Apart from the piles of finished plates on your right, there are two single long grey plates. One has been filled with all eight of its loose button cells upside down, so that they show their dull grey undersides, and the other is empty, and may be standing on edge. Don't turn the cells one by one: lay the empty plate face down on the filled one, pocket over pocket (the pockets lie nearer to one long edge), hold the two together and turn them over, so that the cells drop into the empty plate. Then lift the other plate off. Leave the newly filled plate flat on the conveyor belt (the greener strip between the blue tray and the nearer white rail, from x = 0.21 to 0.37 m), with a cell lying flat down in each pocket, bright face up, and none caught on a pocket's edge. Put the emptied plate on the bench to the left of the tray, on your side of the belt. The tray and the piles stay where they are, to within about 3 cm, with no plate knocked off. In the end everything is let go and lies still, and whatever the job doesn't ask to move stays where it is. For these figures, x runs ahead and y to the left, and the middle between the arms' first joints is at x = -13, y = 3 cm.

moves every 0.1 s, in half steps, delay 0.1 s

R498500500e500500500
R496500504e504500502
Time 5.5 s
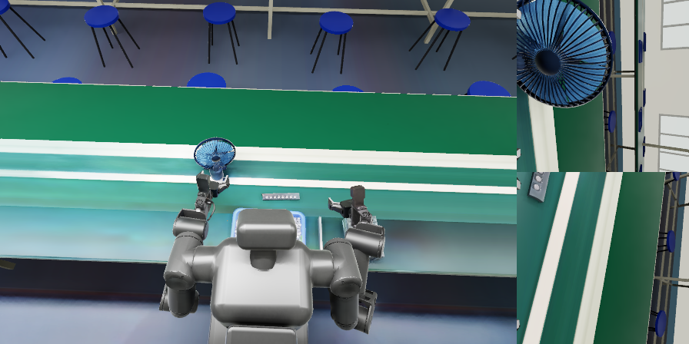C561 R588781375483557581598499521106e577774259 L452781406520526594598499479107e430778271

R491502509500498502500e508498501
R483502513e514496503
R479504516502496502500e516496503
R475506518502494502500e520494502
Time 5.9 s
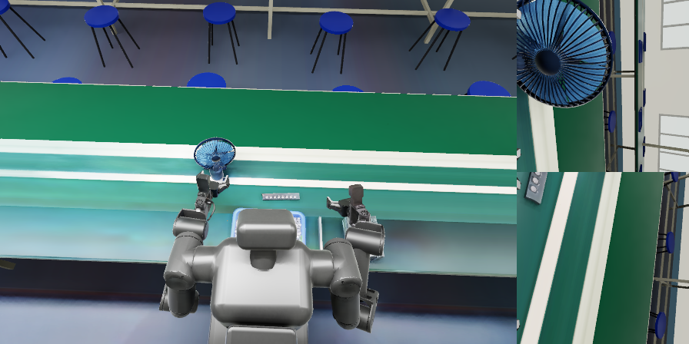C561 R585781377482556581598500522106e579773259 L452781406520526594598499479107e430778271

R473510518500496502500e525494506
R467510519500496504500e527492508
R463510519498494506500e531492510
R463512517498496504500e533490511
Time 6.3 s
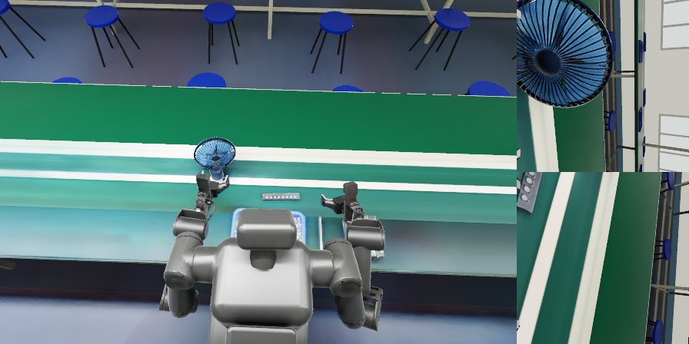C561 R579782381478555580597503525106e583772260 L452781406520526594598499479107e430778271

R463514515496496504500e535488511
R459516509495496506500e537486511
R462518505493498507500e539484511
R462522501491500507500e539482511
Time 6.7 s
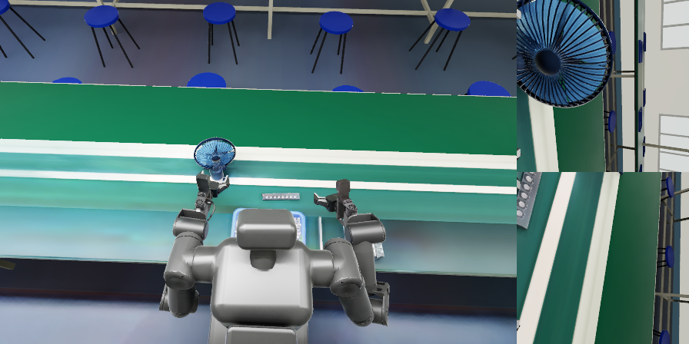C561 R570786383473557578596509526106e592769263 L452781406520526594598499479107e430778271

R466526497489502507500e539480513
R469528490486502505500e539478513
R474530482482502505500e539478515
R478530478480504504500e539476517
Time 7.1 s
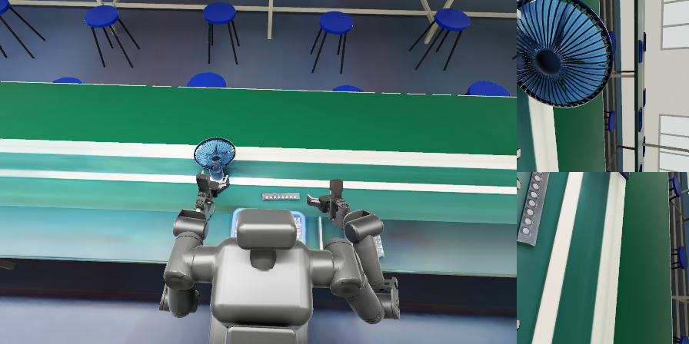C561 R564791381472563572596516523106e599764265 L452781406520526594598499479107e430778271

R486532473478506502500e539474517
R489534467474506502500e539472517
R497536462472506500500e537472517
R505534459472508496500e535472517
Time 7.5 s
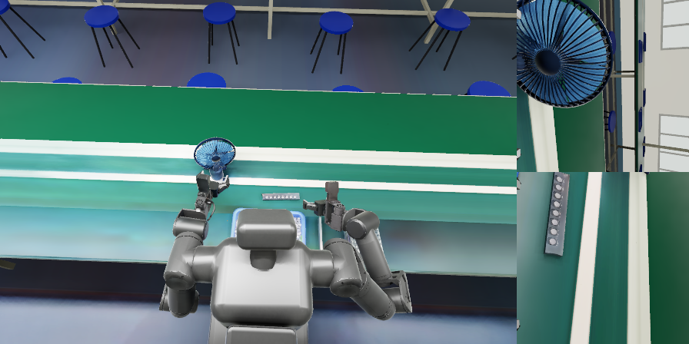C561 R561797375474573563596521516106e606760268 L452781406520526594598499479107e430778271

R510534453469508494500e533470515
R514532449469508494500e531470516
R520528448469508492500e529470516
R524524446467508491500e529470516
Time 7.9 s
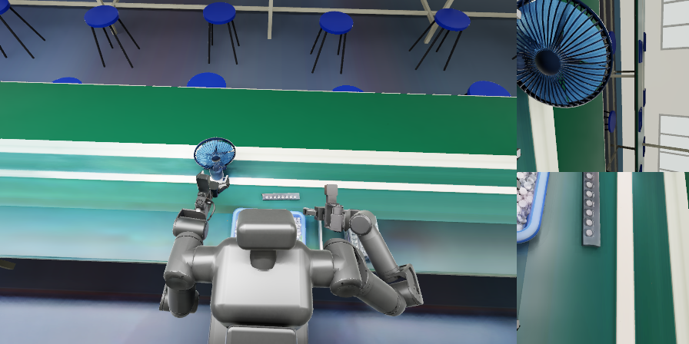C561 R563803365480586547598520506106e613754271 L452781406520526594598499479107e430778271

R528522446467506491500e527470516
R530516447469506488500e523472514
R532512449471506488500e521474512
R530508451473504490500e519474511
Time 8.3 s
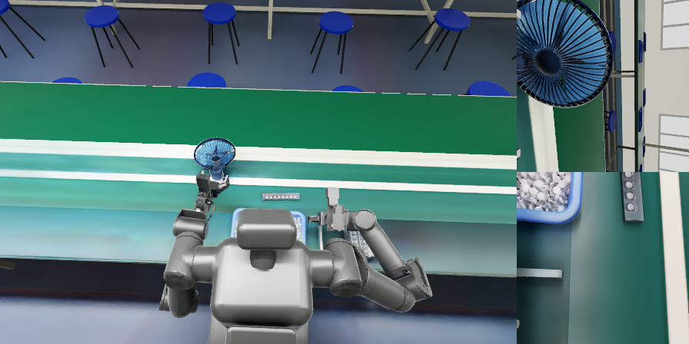C561 R569807353489596524599512496106e618748274 L452781406520526594598499479107e430778271

R533506455475504490500e517476511
R529504458475504490500e515478511
R527502462477502490500e513480509
R524500470483502491500e511484507
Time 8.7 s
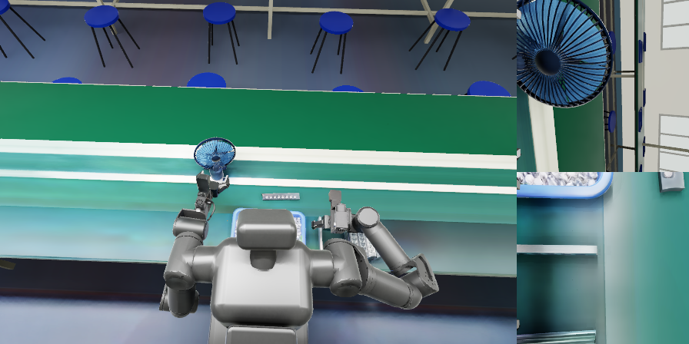C561 R575807345496599509600505492106e621744276 L452781406520526594598499479107e430778271

R518498478487502493500e508486505
R513500483490502495500e506490504
R509500489494500498500e502494502
R504500496e502498500
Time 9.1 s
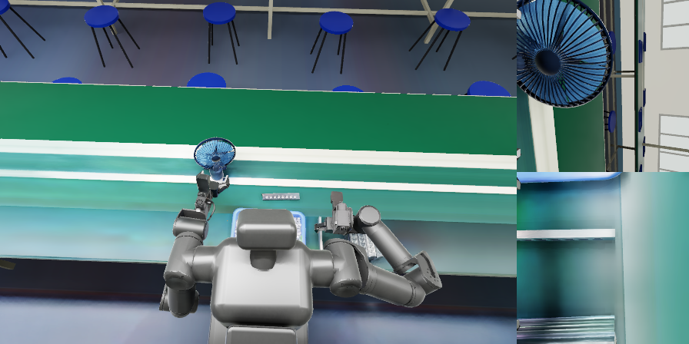C561 R578807340500600501600500491106e623741277 L452781406520526594598499479107e430778271

hold
hold
hold
hold
R490518505500500498460
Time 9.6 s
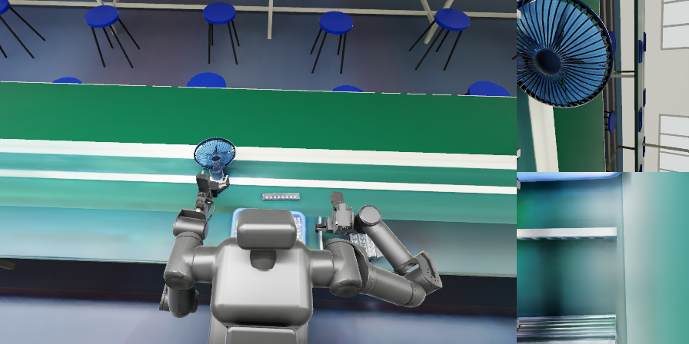C561 R578807340500600500600500492106e623742277 L452781406520526594598499479107e430778271

R479536510500502498460
R475544510498502500460e496510524
R481544508500500502479e502498526
R498542504500498498494
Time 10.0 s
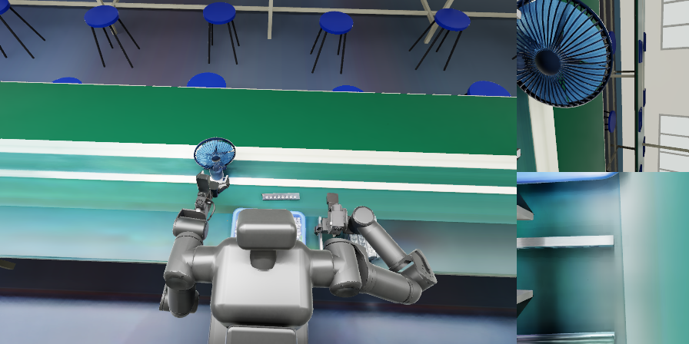C561 R575814342500600500600500490064e621744280 L452781406520526594598499479107e430778271

R502540500
R512524499e511482509
R520508498e521464508
R530500500
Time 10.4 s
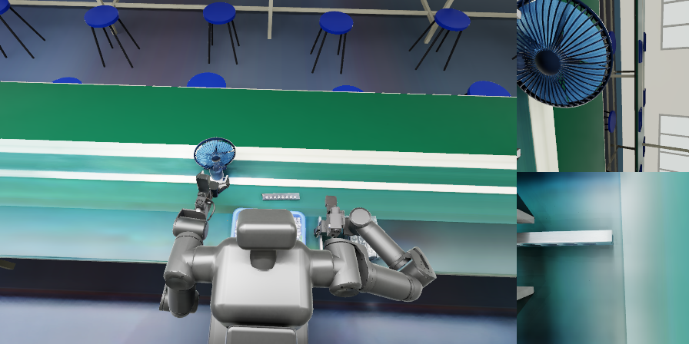C561 R576820341500600499600500491061e622743281 L452781406520526594598499479107e430778271

R522502498
R516502499
R502500500
R492500501e503494508
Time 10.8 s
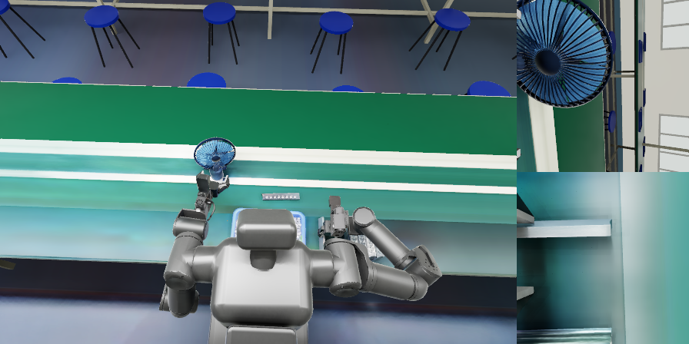C561 R579820341500600499600499491061e624739282 L452781406520526594598499479107e430778271

R486500503e503494510
R486500503
R486500503
R486500501
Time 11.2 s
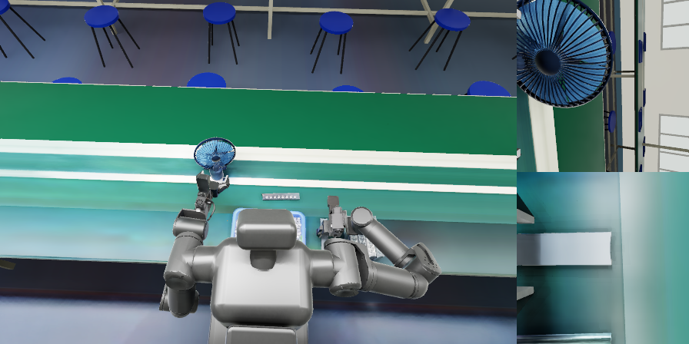C561 R578821342501600499600499491061e624739283 L452781406520526594598499479107e430778271

R486498501
R490498501e502494506
R494498502e504492506
hold
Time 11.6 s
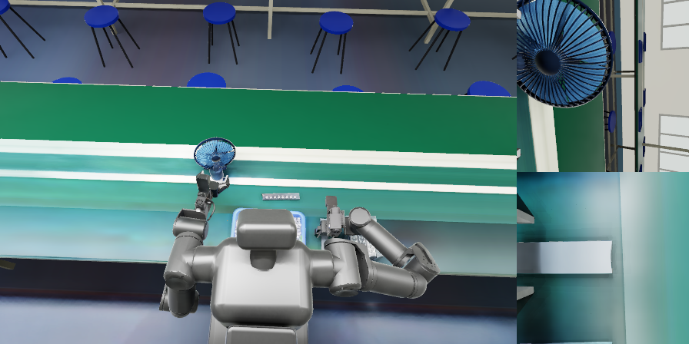C561 R576821342501600499600499491061e624740284 L452781406520526594598499479107e430778271

hold
hold
hold
R500506500500500500486
R500514502500500502486
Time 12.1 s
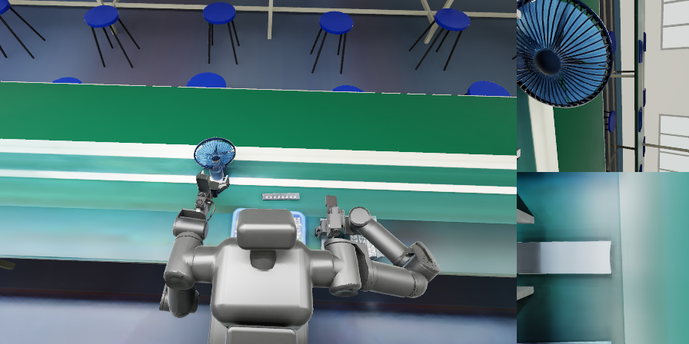C561 R576821342501600500600499491059e624739284 L452781406520526594598499479107e430778271

R500518502502500502489
R500518502
R498512498
R498506498
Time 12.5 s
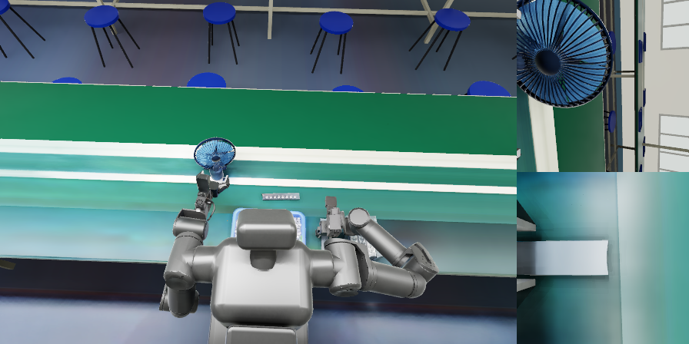C561 R576823342500600501600500491047e624740284 L452781406520526594598499479107e430778271

R500502500500500500460
R502502500500500500460
R500502500500500500465
R500502500500500498468
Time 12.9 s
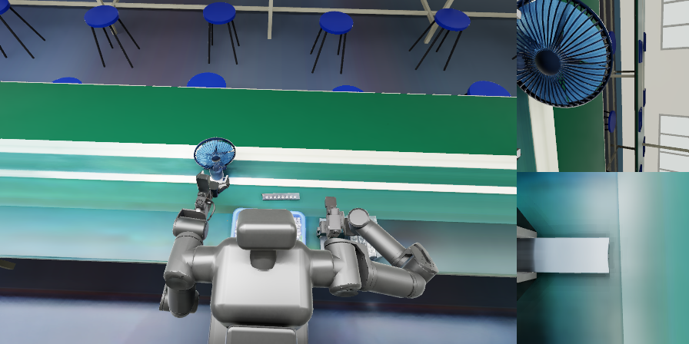C561 R575824342500600501600501491033e623741284 L452781406520526594598499479107e430778271

R500502500500500498468
R500500500500500500468e502494506
R500478506500492500490e507484515
R499458512500484500490
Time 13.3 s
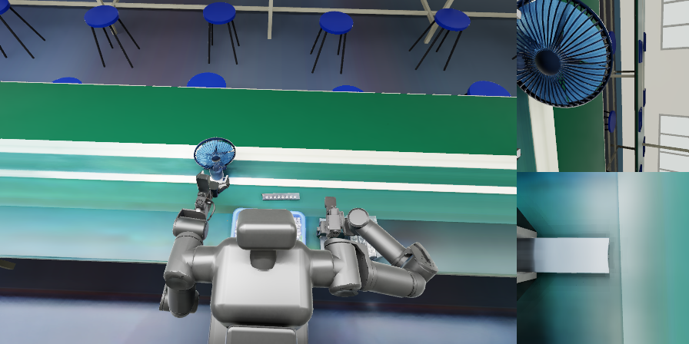C561 R575823342500600500600500493033e624740286 L452781406520526594598499479107e430778271

R494448531500472500490
R489450539502462500490
R476464556504460500490
R469478561502462500490
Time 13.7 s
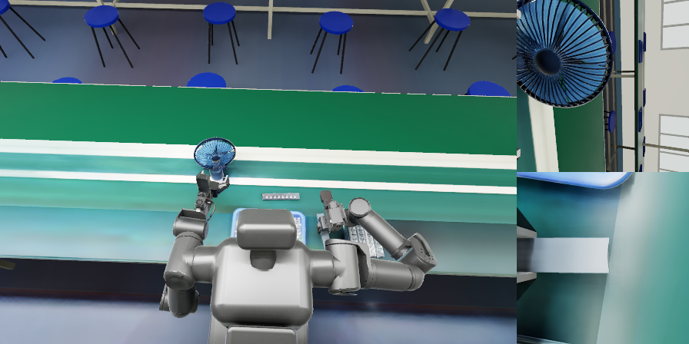C561 R574815347500600499599500514033e623740293 L452781406520526594598499479107e430778271

R459490564502462502490e469514591
R461494567502460502490e468502595
R463492567502460500490
R459492566502460500490
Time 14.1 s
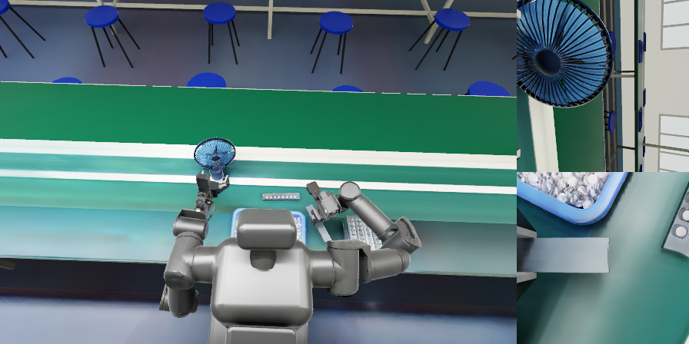C561 R567813358500600499591501541033e617743309 L452781406520526594598499479107e430778271

R457494562502460500490
R455496558502462500490e469454591
R454494556502460498490
R456490554504458498490
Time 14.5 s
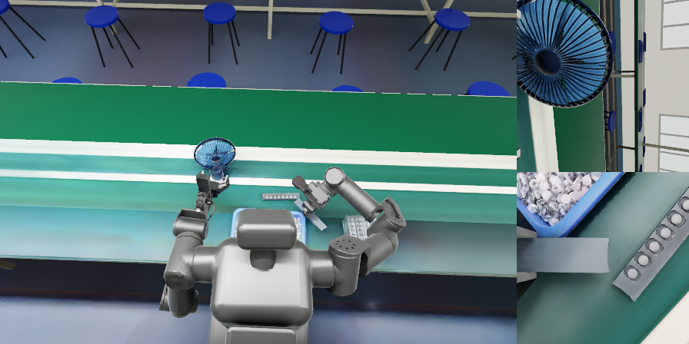C561 R558814368499600499576502565033e608741326 L452781406520526594598499479107e430778271

R447490544504458500490
R445492541504458498490
R438496531502458498490e455458558
R436498527502458500490
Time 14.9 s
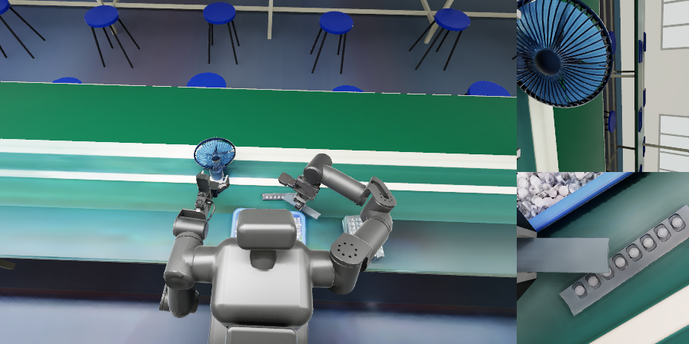C561 R548813377499600499555501584033e601732339 L452781406520526594598499479107e430778271

R438500525502458498490
R439500521502460498490
R461500513502474498490e465450535
R473504510502478498490e470454528
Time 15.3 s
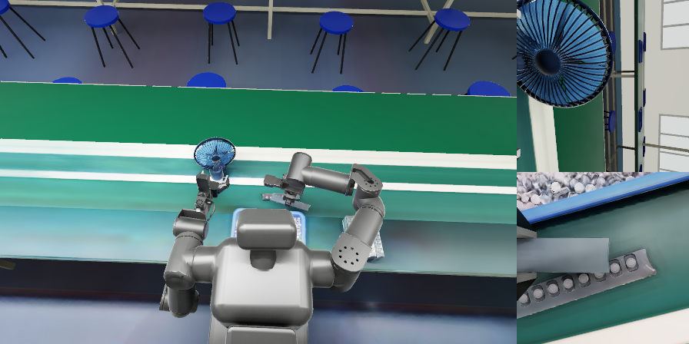C561 R535814381499600499530501595033e592724348 L452781406520526594598499479107e430778271

R475506514502476498490
R469508511500476500490
R482506505500486498490
R488508503502488498490
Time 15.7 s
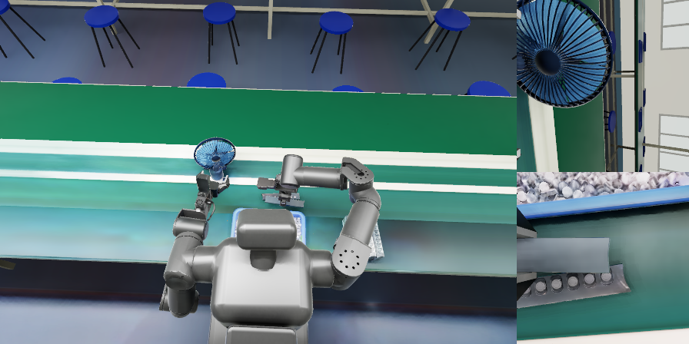C561 R529815383499600499516501599033e586718352 L452781406520526594598499479107e430778271

R488510501502486500490
R488512499500488500490
R490510499500490500490e487488507
R490508501500490500490e489488507
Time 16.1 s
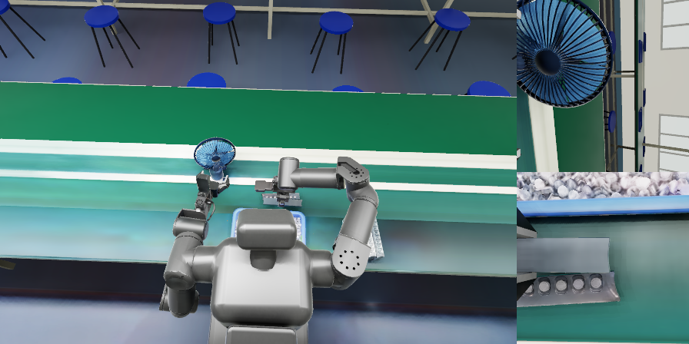C561 R527817383500600500508500600033e584717353 L452781406520526594598499479107e430778271

R494506502500492500490
R494506502500492500490
R494506500502492500490
R494504500
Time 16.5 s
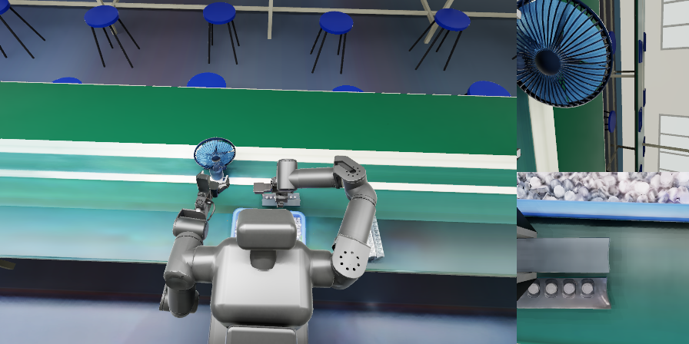C561 R526819383500600500502500600033e582716354 L452781406520526594598499479107e430778271

R496502500
hold
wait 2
R499500518500498500507
R501500532
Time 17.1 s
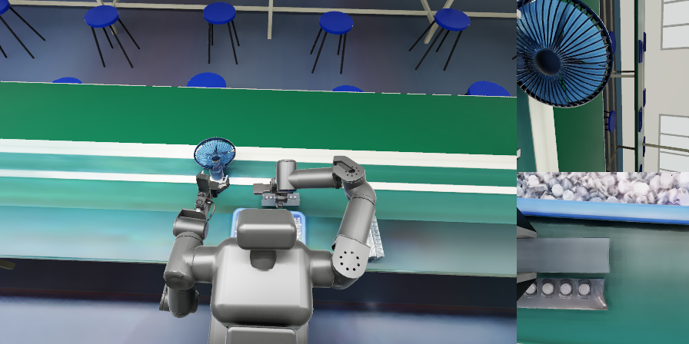C561 R525819383500600500500500600033e581716355 L452781406520526594598499479107e430778271

R505500534
R504500528
R502500524
R502498520
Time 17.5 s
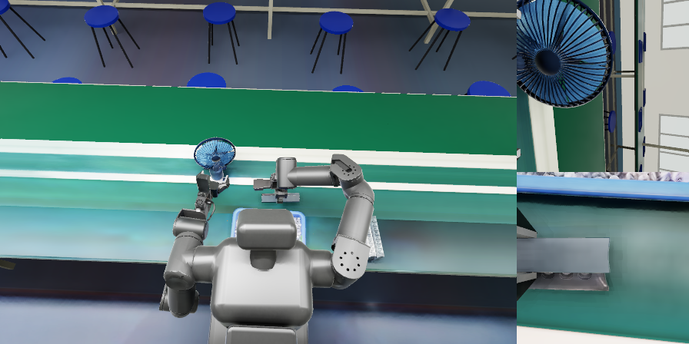C561 R525820389500600500499500600033e579715355 L452781406520526594598499479107e430778271

R501498516
R501500514
R501500514
R501500512
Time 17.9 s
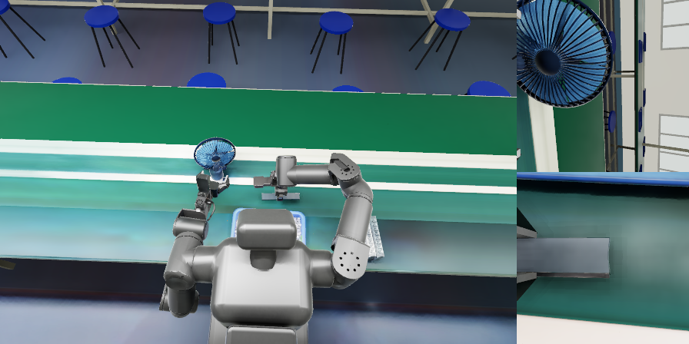C561 R526820392500600500499500600033e578715356 L452781406520526594598499479107e430778271

R501502508
R500506502
R500504500
hold
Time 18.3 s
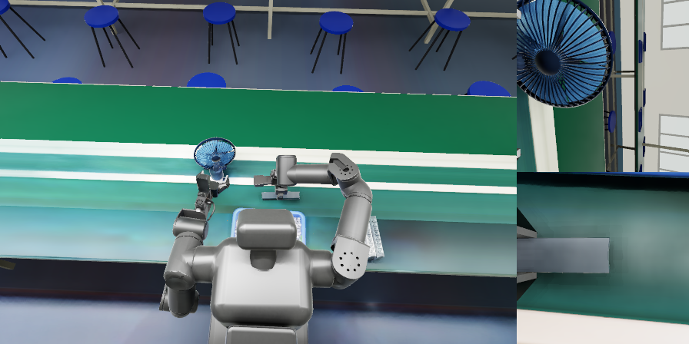C561 R526820393500600500500500600033e578715356 L452781406520526594598499479107e430778271

hold
hold
R500500500500500500514
R500500500500500500510
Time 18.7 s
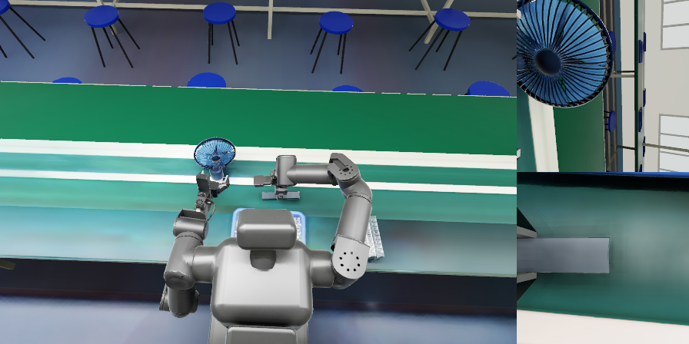C561 R526820393500600500500500600034e578715356 L452781406520526594598499479107e430778271

R500500500500500500507
hold
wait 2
R500506500
R500512500
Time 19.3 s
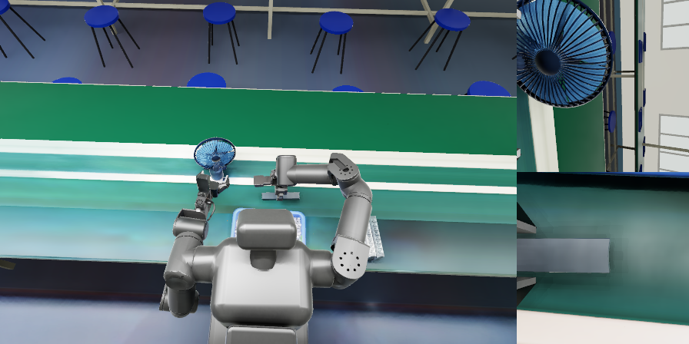C561 R526821393500600500499500600043e577715356 L452781406520526594598499479107e430778271

R500514498
R500512498
R500512500
R502512500
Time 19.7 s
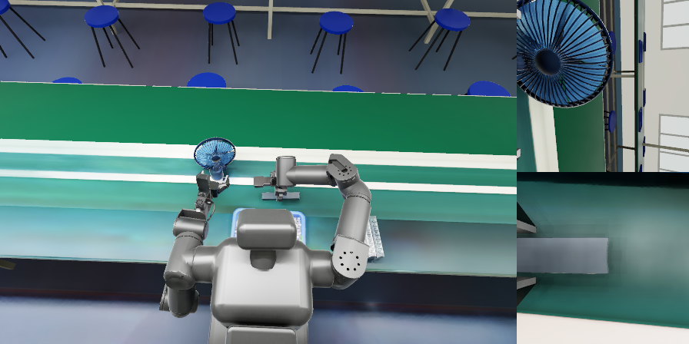C561 R526823393500600500499500600043e577716356 L452781406520526594598499479107e430778271

R502508498
R502504498
hold
hold
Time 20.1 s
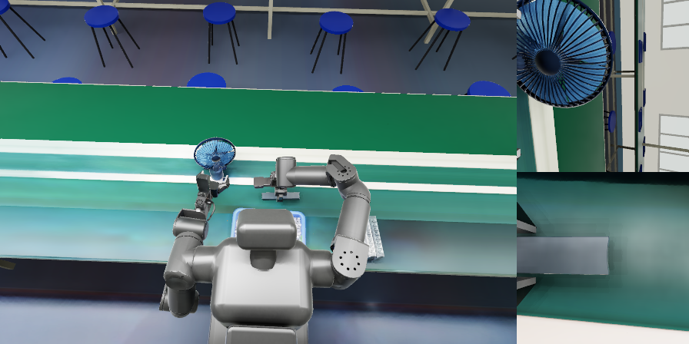C561 R526824393500600500499500600043e577717356 L452781406520526594598499479107e430778271

hold
R500500500500500498487
R500500500500500498487
R500500500500500500491
hold
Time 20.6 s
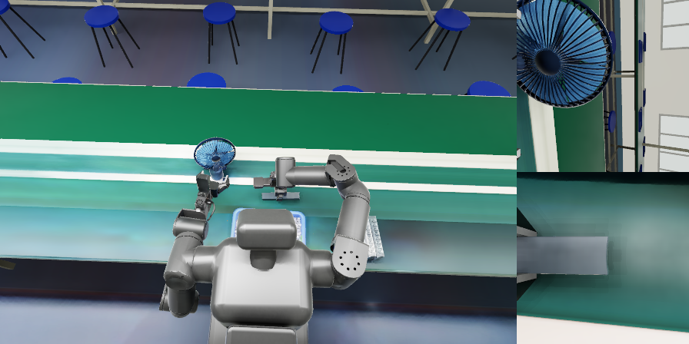C561 R526824393500600500499500600033e576717356 L452781406520526594598499479107e430778271

hold
hold
R500500500500500500467
R500500500500500500467
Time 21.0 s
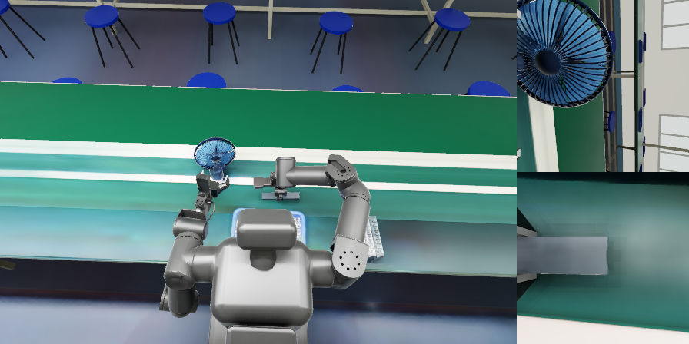C561 R526824393500600500499500600033e577717356 L452781406520526594598499479107e430778271

R500500500500500500468
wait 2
R500484500
R500468500
R496450502
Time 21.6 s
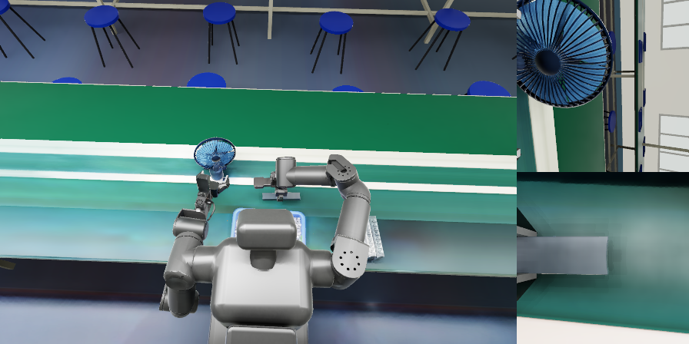C561 R526823392501600500500500600033e577716356 L452781406520526594598499479107e430778271

R494442504
R495462506
R495484506
R496496500
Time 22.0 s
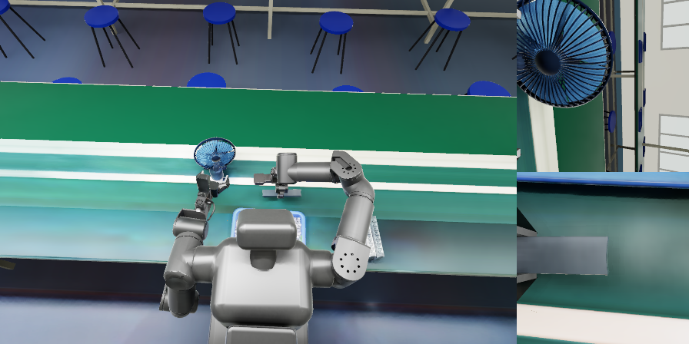C561 R526815393501600500500500600033e579712356 L452781406520526594598499479107e430778271

R496496500
R496496500
R498498502
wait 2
R498486500499498516490 L522504494502512498460
R496474500497498532490 L543506490504526496460
R502468504497500538490 L553512486504532496460e440486505
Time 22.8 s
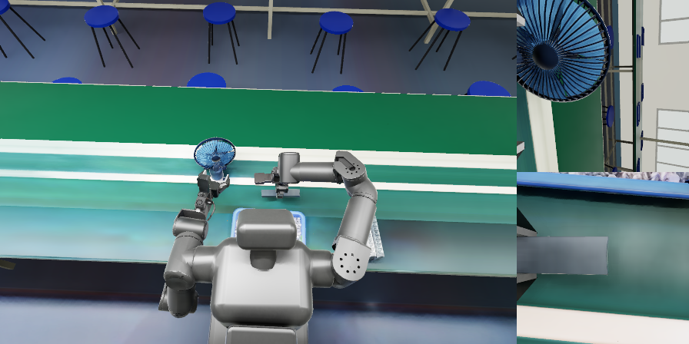C561 R525813392492600499498501600033e583711354 L455781406526524593596498473089e428778271

R500470500499498538490 L551514486504530496477e437484509
R500470498497498538490 L551516486504530498490
R500472496497498538490 L555514486504532496500
R500474498497498538490 L553512488506532496500
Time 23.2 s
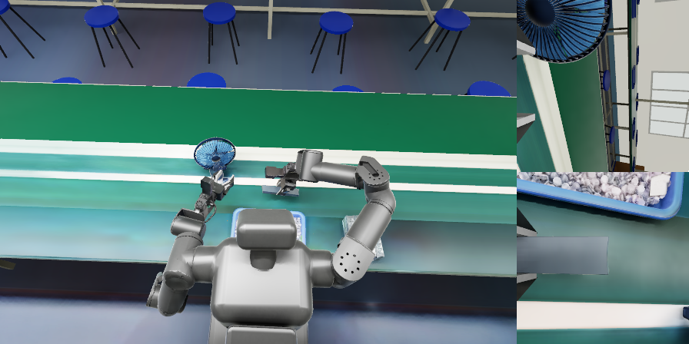C561 R524806393465594497496502600033e598711347 L466783403547520586588496453057e419776273

R500476496497498538490 L553512488506530496500
R502480500497500538490 L555516488504530496500
R504482500497500538490 L555514488504530496500
R502486498495500539490 L553516490504530496500
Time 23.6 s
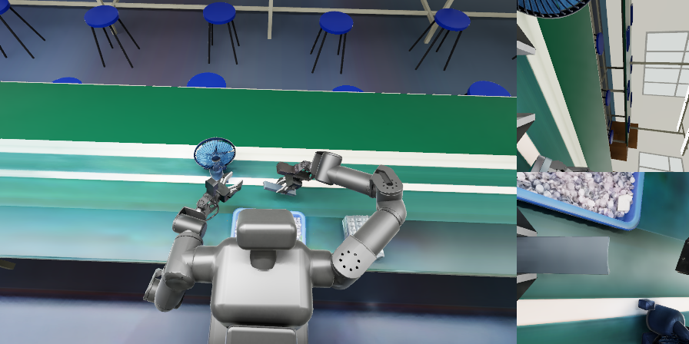C561 R523800393440580495493502600033e607715339 L477785400566515574575495434057e417775277

R502490498495498539490 L555516488506532496500
R502492498497498538490 L557518487506532496500
R502492498495500539490 L557522489504530496500
R502494498495500539490 L557524489504530496500
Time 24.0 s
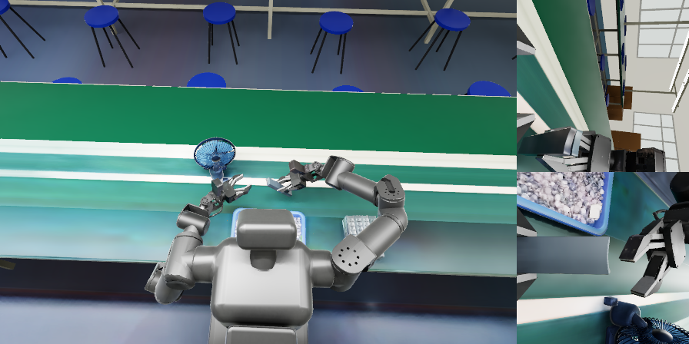C561 R523796392420559492491501600033e610723335 L488789397581510558558496419057e417776284

R502496498497500538490 L559524489506530496500
R500496496495498539490 L561526489506530496500
R500496496495498539490 L563528489506530496500
R498498498497500534490 L557526491504528496500
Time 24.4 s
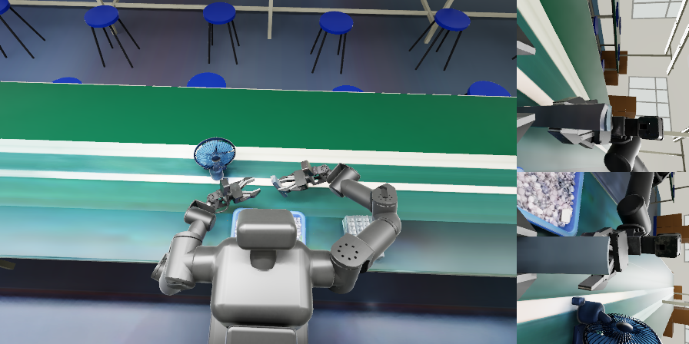C561 R523793392407534489489501599033e607733333 L500794394592506539539497408057e420778293

R498500498496500528490 L548522492504524496500
R498500498498498524490 L538516495504518496500
R498502498499500514490 L524510498502510498500
R498504498499500510490 L520508498502510500500e498494528
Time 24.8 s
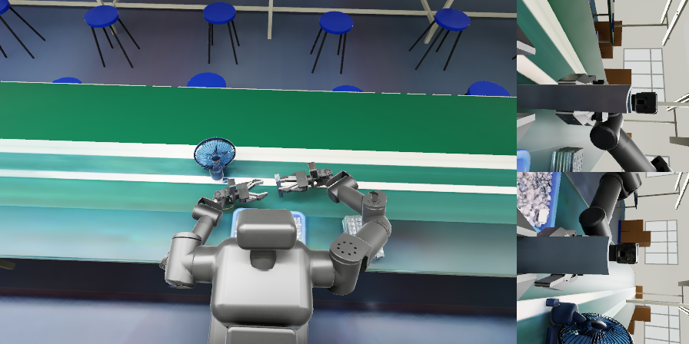C561 R523792392402516488488500599033e601742333 L509798392597502525525499403057e426778301

R498498500499500512490 L520508496502510500500e496494530
R498500500497500512490 L518510497502510500500
R498502498499500510490 L516506495500508498500
R498502498499500508490 L514504497500506498500
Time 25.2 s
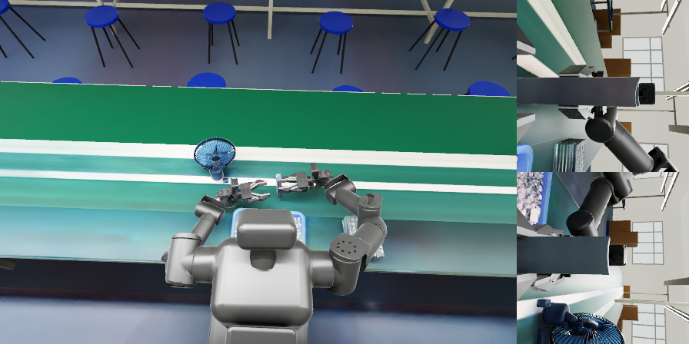C561 R523791392401508487487500599033e598745333 L512799392598501518518500402057e426778306

R498502498499500508490 L514504497502506498500
R498500498499500508490 L514504499502506500500
R498500498498500506490 L514504499500506500500e498494520
R498500498500500506490 L512502497502506500500e494492521
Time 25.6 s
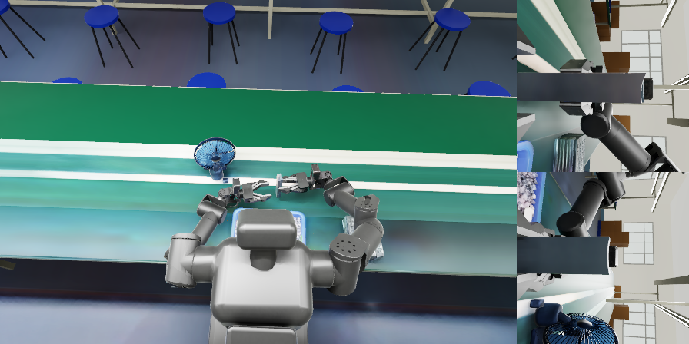C561 R523791392401503487487500599033e596748332 L514800391599500514514500401057e428778308

L506504498
R498504498
hold
hold
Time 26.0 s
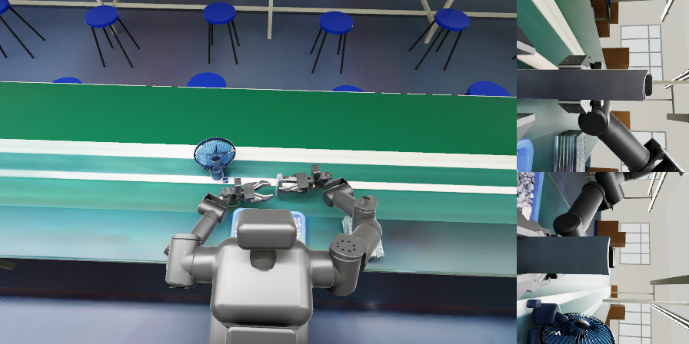C561 R523791392401501487487499599033e595749332 L516800391599500512512501401057e428777311

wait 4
L512500501500500500490
L524500504498500500490
L530500502500500500493
L518500501
